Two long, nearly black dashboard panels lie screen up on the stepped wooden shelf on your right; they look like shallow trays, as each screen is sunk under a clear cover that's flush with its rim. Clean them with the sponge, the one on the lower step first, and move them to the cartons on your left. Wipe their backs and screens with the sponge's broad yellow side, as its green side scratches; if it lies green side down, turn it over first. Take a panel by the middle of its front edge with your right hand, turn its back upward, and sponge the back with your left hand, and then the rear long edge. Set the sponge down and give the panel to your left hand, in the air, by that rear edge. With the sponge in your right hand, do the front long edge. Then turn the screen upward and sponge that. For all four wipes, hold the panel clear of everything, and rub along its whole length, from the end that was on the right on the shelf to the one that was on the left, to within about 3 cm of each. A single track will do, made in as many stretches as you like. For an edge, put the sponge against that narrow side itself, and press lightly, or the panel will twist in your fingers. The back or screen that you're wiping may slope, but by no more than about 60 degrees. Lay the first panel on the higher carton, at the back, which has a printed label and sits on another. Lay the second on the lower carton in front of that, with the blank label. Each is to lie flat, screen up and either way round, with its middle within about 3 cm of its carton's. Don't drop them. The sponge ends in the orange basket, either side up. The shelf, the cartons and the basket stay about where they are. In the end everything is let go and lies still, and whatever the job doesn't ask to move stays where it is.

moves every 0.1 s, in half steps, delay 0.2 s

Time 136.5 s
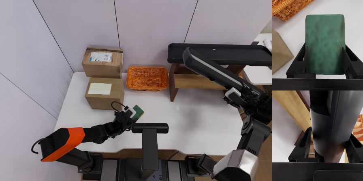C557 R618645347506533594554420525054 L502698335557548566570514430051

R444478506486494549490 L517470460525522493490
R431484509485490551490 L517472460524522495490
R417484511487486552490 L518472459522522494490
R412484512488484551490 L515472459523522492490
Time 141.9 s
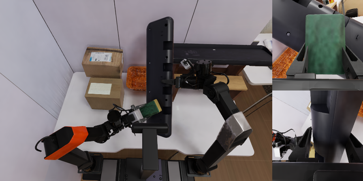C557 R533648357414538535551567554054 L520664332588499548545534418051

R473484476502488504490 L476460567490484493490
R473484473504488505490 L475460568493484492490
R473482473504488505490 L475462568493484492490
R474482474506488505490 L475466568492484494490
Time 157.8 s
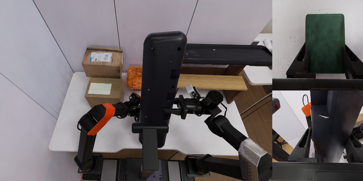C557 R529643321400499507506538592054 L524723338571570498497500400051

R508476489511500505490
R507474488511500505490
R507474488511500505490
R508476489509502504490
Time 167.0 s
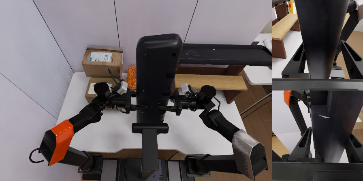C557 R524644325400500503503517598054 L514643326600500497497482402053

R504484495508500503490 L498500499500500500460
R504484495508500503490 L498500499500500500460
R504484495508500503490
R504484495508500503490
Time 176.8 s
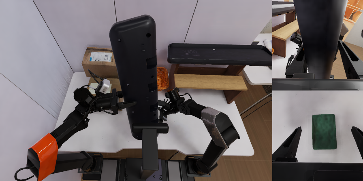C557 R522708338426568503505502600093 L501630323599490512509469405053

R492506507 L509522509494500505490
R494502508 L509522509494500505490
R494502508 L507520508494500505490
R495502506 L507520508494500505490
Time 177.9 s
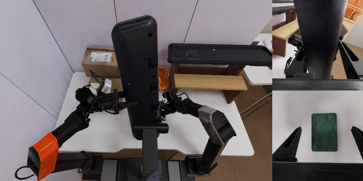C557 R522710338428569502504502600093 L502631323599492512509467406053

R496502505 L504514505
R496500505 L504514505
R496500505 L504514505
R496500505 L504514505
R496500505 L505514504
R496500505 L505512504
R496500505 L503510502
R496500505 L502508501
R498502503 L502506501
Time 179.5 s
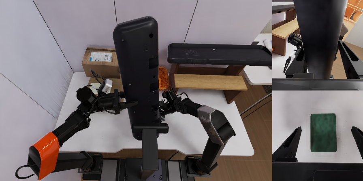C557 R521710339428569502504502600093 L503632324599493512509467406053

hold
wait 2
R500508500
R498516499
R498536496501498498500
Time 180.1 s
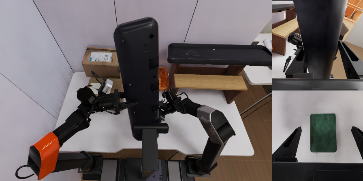C557 R521710340427569502504501600093 L503633324599493512509466406053

R498552493501498496500
R500556490
R500552490500498497500
R501538496
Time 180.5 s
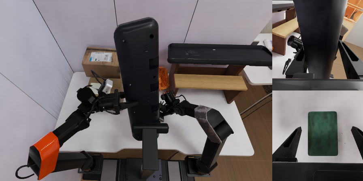C557 R520718339428570503504500600093 L503633324599493512509466406053

R501526496
R500514497
R501506498
hold
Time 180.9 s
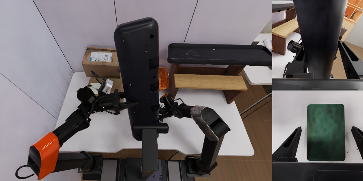C557 R520723338429570503503500600093 L503633324599493512509466406053

hold
hold
R501500498498500499460
R501500498498500499460
R500500500500500500460
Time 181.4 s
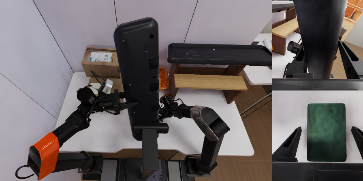C557 R520724338429570502503500600079 L503633324599493512509466406053

R500500500500500500460
R500500500500500500460
R500500500500500500460
R500500500500500500460
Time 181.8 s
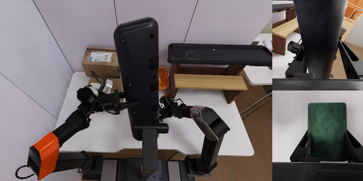C557 R520724338429570502503500600051 L503633324599493512509466406053

hold
R500492500
R500482500
R500460500
R499440502
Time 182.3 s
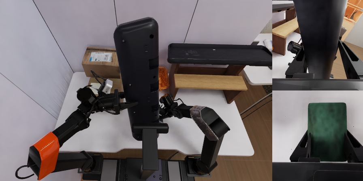C557 R520723338429571501503501600051 L503633324599493512509466406053

R499426504 L500498500
R499416504505502506490
R509424511498510513490 L496494499501496498490
R518432516491518519490 L491488499502494497490
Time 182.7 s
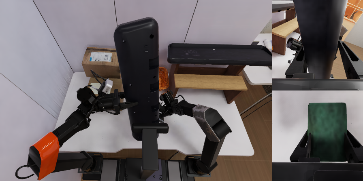C557 R520715338430572500503503600051 L503633324599494512509466406053

R531432522485526524490 L485482497506492495490
R535422523480528530490 L482478497509492494490
R541412525478532533490 L482472501513488492490
R544408525478534533490 L483468503515486489490
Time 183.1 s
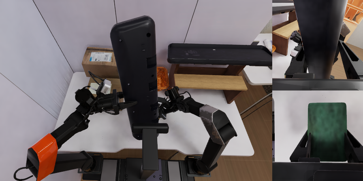C557 R524704341421561502517519597051 L501631324598491517514468406053

R546404521478532533490 L484466505518484489490
R546402521477532535490 L484468505517486490490
R548402525475530534490 L487466508517486490490
R549404524475528534490 L490464510518484489490
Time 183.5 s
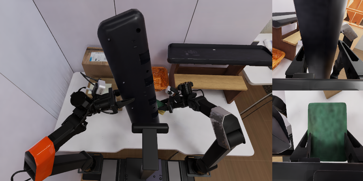C557 R532689347410543511532546583051 L498626326595484526522476405053

R549410528475528531490 L493462512519484487490
R548412530479526529490 L496464512519484487490
R543420529480520527490 L499464514519486487490
R540428530482518524490 L504468518517486487490
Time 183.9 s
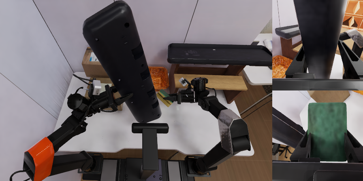C557 R541674354406527521534572560051 L496619329590473535532487406053

R534440525485514521490 L509474519514488488490
R527448520487510518490 L510476517513490489490
R522460514489508512490 L512480514510494493490
R516468512493506510490 L512482514508494493490
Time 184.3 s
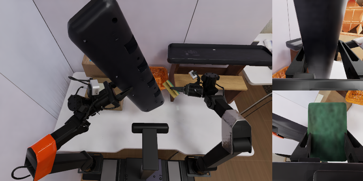C557 R547664359405516527527586544051 L496613331584462539540494409053

R511476505495504506490 L509484511505496494490
R508482503499502504490 L505486506506498495490
R506488499 L503488502
R504492498 L502490501
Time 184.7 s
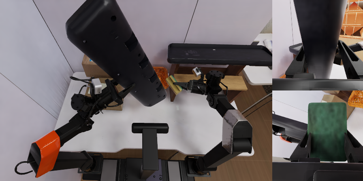C557 R549660361405513529524589539051 L498612333582458540543496410053

R502494497 L500492500
R502494497 L500492500
R502494497 L500492500
R501494498 L500492500
R501496498 L500492500
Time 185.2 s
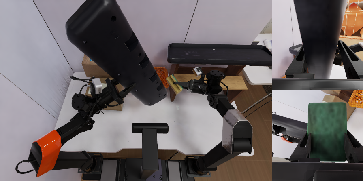C557 R550659361405512530524589539051 L498612333581458540543497410053

L500492500
L498492499
L497496500
hold
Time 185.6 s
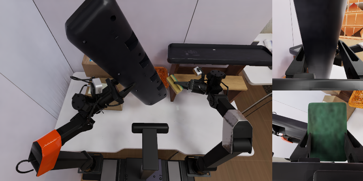C557 R550659361405512530524589539051 L498611333581457540543497410053

hold
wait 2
R496502499 L502500501
R490506500497502500490
R483512500 L503498502
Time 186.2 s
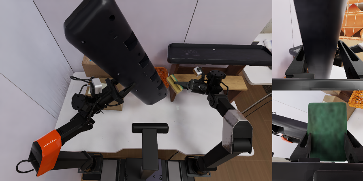C557 R550659362405512530524589539051 L498611333581457539542497410053

R474516498497502500490 L502496504502498501490
R470516498 L502496504
R468512494499500502490 L502500504502498501490
R466500492500498503490 L504504505502498504490
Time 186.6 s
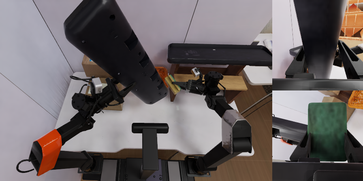C557 R546662362406512532524590537051 L498610333581456539543499410053

R466488492502498504490 L505506506
R465464494507498508490 L506508505504498505490
R463448493510496507490 L509510504504498508490
R461436489511494508490 L511512505506498509490
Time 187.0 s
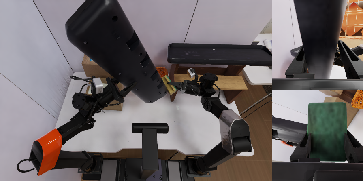C557 R541660362406509532521590538051 L499610334581457539544501410053

R461430489513494509490 L511514505506498509490
R464432488513496509490 L511514505506498509490
R465434487512496511490 L511516505505498511490
R467434484512496511490 L511516505505500511490
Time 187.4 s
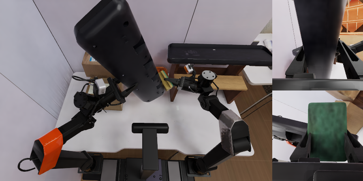C557 R534648361405501530515588544051 L500612334583459538545509411053

R470436483512496511490 L511516505505500511490
R474436481512496511490 L510514507506498509490
R475436477513496512490 L511516505506498509490
R477436473513496512490 L511518505505500511490
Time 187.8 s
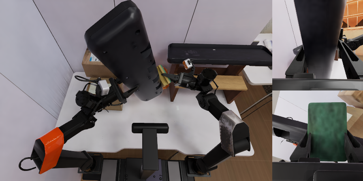C557 R529635358404492528508586551051 L502615334585463536544516412053

R480436470513496512490 L511520505503500512490
R482432467513496512490 L512522507502500511490
R486430462513496512490 L512522504502500511490
R489428457515496513490 L512522504503500512490
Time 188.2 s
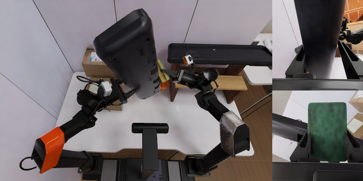C557 R526623355405481527500582558051 L503617335588467535544524413053

R493426452517494515490 L512524504503500512490
R495426449517494515490 L512524507502502511490
R496426448515496513490 L514526508499502512490
R500426446515496513490 L513530509498500513490
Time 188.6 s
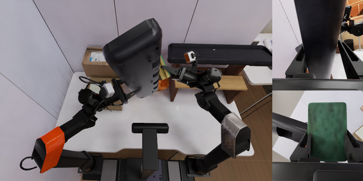C557 R525613350407473524494577563051 L504619335589470534542530414053

R501426441517494515490 L515532511498500513490
R504428444517496515490 L515534511498502513490
R506430445517496515490 L515534511496502512490
R508428442517494515490 L515538511495500514490
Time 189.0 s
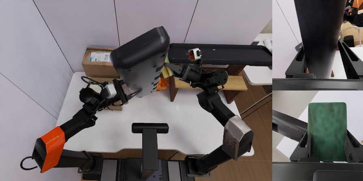C557 R525602344409464522488571569051 L505621335591474532540534415053

R511428441517494515490 L515540513494500515490
R514428441518496516490 L516540512494502515490
R515430442518496516490 L516540512492502514490
R518432441518496516490 L515546513492500514490
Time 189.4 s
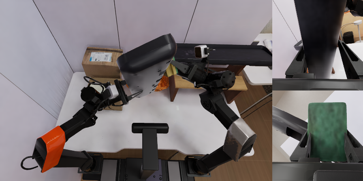C557 R527591337413454517482563575051 L507624335592478531537538415053

R519432444515496516490 L515548513491500516490
R521432444517496517490 L515550513491502516490
R523434445518498516490 L516550512489502515490
R525440449517498515490 L515548511491500513490
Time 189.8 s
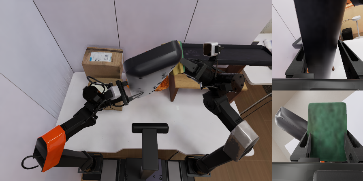C557 R530578329418443511475552582051 L508628335594485530533539414053

R525442452515498513490 L513548509491500513490
R526442457517500515490 L511550508489500515490
R526444462514500515490 L512548507489502515490
R532450469512500514490 L512544504491502513490
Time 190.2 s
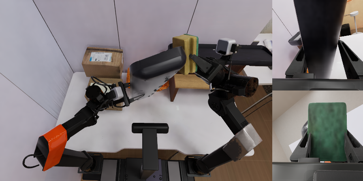C557 R536566320424435505472539587051 L509633336595490530531539413053

R537458483509500511490 L512540504492502511490
R546468499504502508490 L512534504492502511490
R552476506504504505490 L512524504495502511490
R545488516500510500490 L510504500501502506490
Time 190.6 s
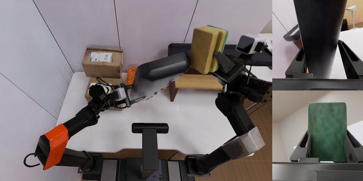C557 R544558315429429501468533589051 L511638336596497529528538412053

R537498524498514496490 L510484497509502501490
R532510538490522490490 L512466494516502502490
R530516547488530486490 L515458493520502503490
R535526553485536479490 L525464506525500506490
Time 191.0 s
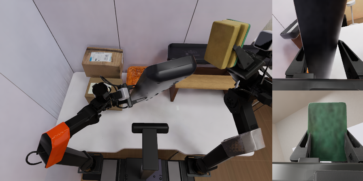C557 R552557319428431508477535591051 L513638337596500529526543413053

R544530545485542477490 L536474519529498511490
R545540540484544474490 L553510543530494520490
R542548534484542471490 L565540560530492527490
R533558529484538471490 L568578562528492536490
